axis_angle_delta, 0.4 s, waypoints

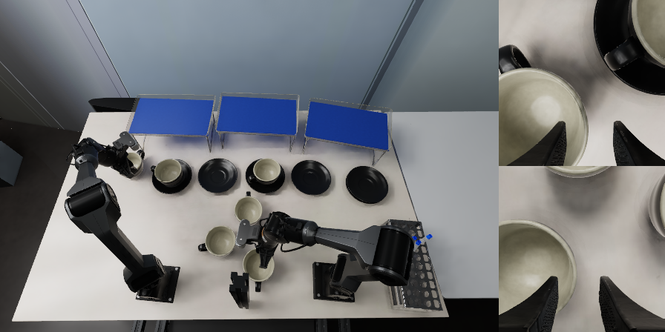R 96 -59 97, 2 16 -99, 98 -21 -1, 34. L 385 427 96, 18 -23 -96, -74 -67 2, 33. Camera -129 -18 986, 50 0 -86, 0 -100 0

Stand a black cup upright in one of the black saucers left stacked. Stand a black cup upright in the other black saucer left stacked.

right position: -0.6 -0.1 -0.6; rotation: 0.06 -0.13 -0.99 3.1; gripper: 3.4
left position: 0.0 0.7 -0.5; rotation: -0.19 -0.37 -0.91 7.5; gripper: 3.4
